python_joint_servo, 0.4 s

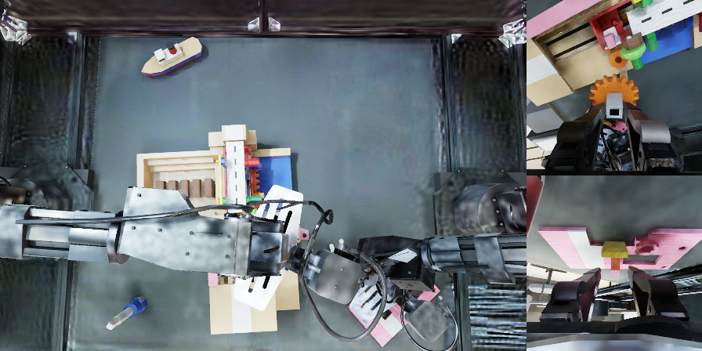R joints 12 13 40 41 68 -147, -174 -267 45, -53 -47 -71, 67 -74 -1, 33. L joints -3 18 -15 -5 72 16, -46 -25 203, -9 -24 -97, 94 -33 -1, 19. Camera 0 1 699, 12 0 -99, 1 -100 0
right.servo_j([0.207, 0.220, 0.697, 0.717, 1.188, -2.559])
right.gripper.move(0.033)
left.servo_j([-0.055, 0.307, -0.259, -0.084, 1.264, 0.273])
left.gripper.move(0.019)

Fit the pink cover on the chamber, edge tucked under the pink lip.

right.servo_j([0.250, 0.251, 0.723, 0.761, 1.131, -2.578])
right.gripper.move(0.034)
left.gripper.move(0.000)
